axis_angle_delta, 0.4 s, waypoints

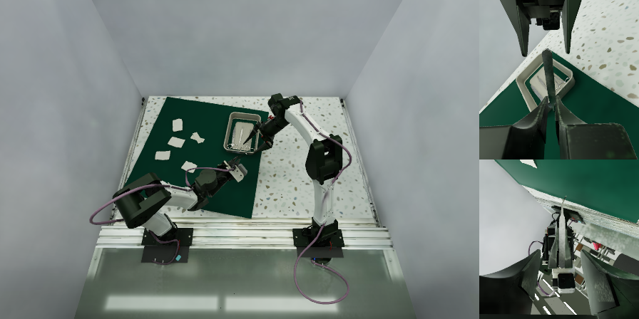R 325 -28 184, -24 69 -68, -53 -68 -51, 54. L 287 26 147, 76 -65 -3, -57 -64 -52, 9. Camera -167 14 962, 49 0 -87, 1 -100 0

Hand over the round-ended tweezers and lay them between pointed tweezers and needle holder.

right position: -1.3 0.6 2.1; rotation: 1.00 0.00 -0.09 2.2; gripper: 5.4
left position: 0.2 -0.7 3.3; rotation: -0.41 -0.87 -0.27 9.3; gripper: 0.0
